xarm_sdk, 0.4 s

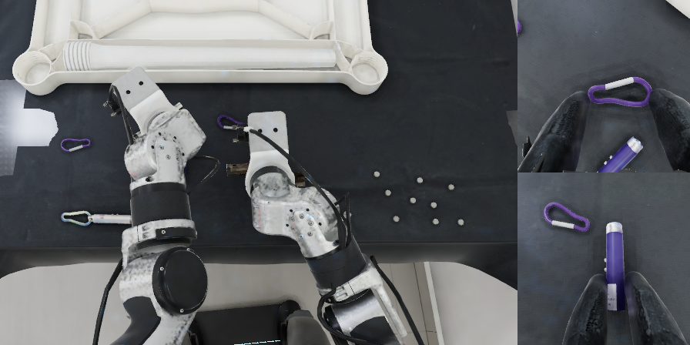R 361 -56 30, 63 -1 -78, 0 -100 1, 12. L 416 100 35, 39 26 -88, 55 -84 -1, 47. Camera 149 -8 719, 26 -5 -96, -11 -99 3
right.set_servo_cartesian([360.8, -55.7, 29.6, 178.9, -38.9, 0.6])
right.set_gripper_position(136)
left.set_servo_cartesian([415.5, 100.4, 35.5, -179.6, -28.3, 33.0])
left.set_gripper_position(507)

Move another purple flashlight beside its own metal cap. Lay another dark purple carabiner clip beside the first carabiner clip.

right.set_servo_cartesian([362.9, -55.2, 33.4, 179.3, -39.8, 0.2])
right.set_gripper_position(0)
left.set_servo_cartesian([415.9, 100.3, 36.9, -179.5, -28.6, 33.1])
left.set_gripper_position(438)
